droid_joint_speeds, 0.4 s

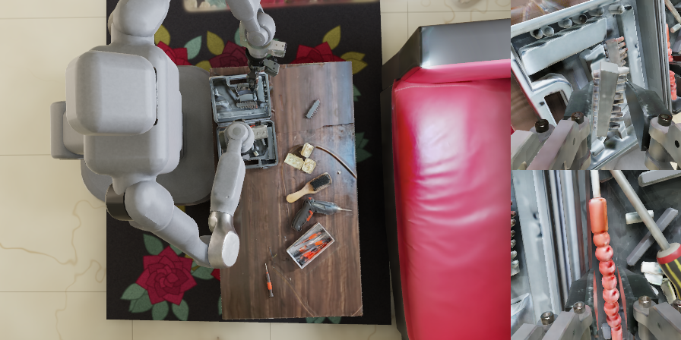R joints -30 61 -58 96 115 -21 61, 224 1 22, -2 15 -99, 17 -97 -16, 20. L joints -1 -34 84 -100 -114 29 -12, 267 146 91, -9 -45 -89, -17 -87 46, 25. Camera 327 -140 1992, -3 0 -100, 100 -1 -3

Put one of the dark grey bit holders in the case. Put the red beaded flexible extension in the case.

[0.01, -0.03, 0.02, 0.10, 0.05, 0.01, 0.09, 0.77, -0.01, 0.00, 0.01, 0.00, 0.00, 0.00, 0.00, 1.00]
